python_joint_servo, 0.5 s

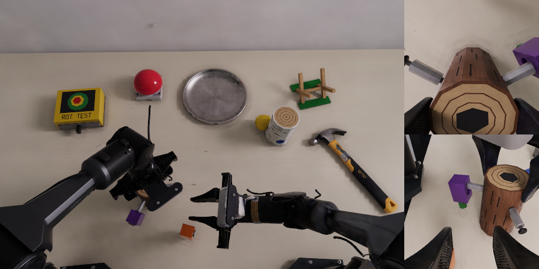R joints 33 91 -24 -58 -47 25, 160 16 138, 10 91 -40, 99 -10 3, 35. L joints -37 95 -61 -2 63 111, 226 130 116, -2 1 -100, -56 83 2, 70. Camera 1 1 876, 43 0 -90, -2 -100 0
right.servo_j([0.581, 1.584, -0.424, -1.005, -0.823, 0.431])
right.gripper.move(0.035)
left.servo_j([-0.645, 1.664, -1.070, -0.037, 1.105, 1.934])
left.gripper.move(0.070)

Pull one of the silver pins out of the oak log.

right.servo_j([0.348, 1.842, -0.679, -1.373, -0.992, 0.516])
right.gripper.move(0.034)
left.servo_j([-0.645, 1.668, -1.061, -0.039, 1.085, 1.926])
left.gripper.move(0.050)
